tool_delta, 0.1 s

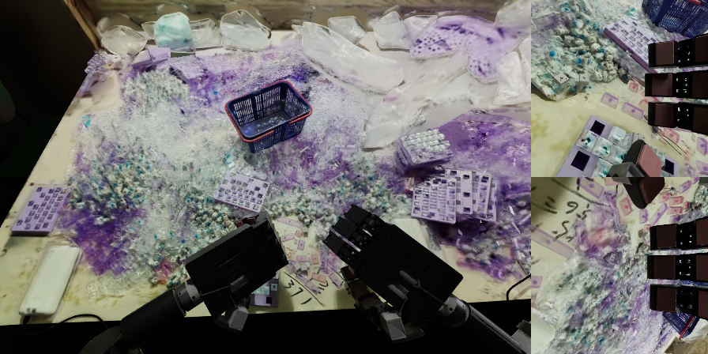R 177 513 118, -85 53 -2, -9 -11 99, 36, tips -23 92 161, -34 129 158, -38 149 132, -36 167 106. L -23 563 126, 65 75 -12, -23 5 -97, 35, tips -19 -100 155, -32 -134 151, -39 -152 126, -38 -171 100. Camera 619, 1 85 53, 100 -2 0

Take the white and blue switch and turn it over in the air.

R500500500500500500499t500500500i500500500m500500500 L508499490500500500499i500500500m500500500
